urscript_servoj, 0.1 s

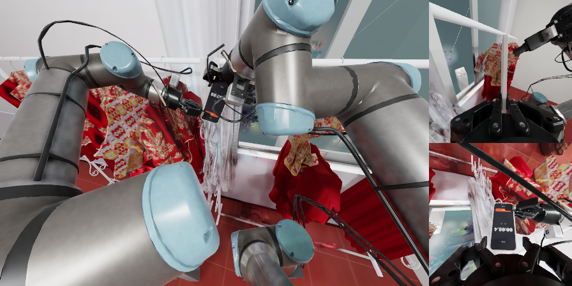R joints 97 -128 104 -121 -81 21, 346 -29 1698, 78 26 -57, -4 93 37, 88. L joints -66 -73 -93 -141 37 -58, 360 34 1593, 0 -87 -49, -98 -9 16, 10. Camera -113 -5 1851, 75 2 -66, 0 -100 -3
servoj([1.6965, -2.2294, 1.8174, -2.1105, -1.4168, 0.3580]) # right
rq_move(0) # right
servoj([-1.1472, -1.2692, -1.6158, -2.4574, 0.6506, -1.0099]) # left
rq_move(225) # left

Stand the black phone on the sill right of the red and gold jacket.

servoj([1.7112, -2.2023, 1.8499, -2.1917, -1.4398, 0.3941]) # right
rq_move(255) # left
